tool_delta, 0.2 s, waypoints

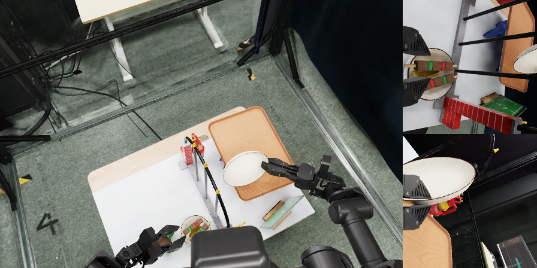R 216 1151 433, -92 10 38, 39 37 84, 10. L -108 1240 193, 63 64 45, 60 -2 -80, 35. Camera 1359, -2 90 44, 100 2 0

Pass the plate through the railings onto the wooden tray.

R498517506493498516490 L497501499502491500501
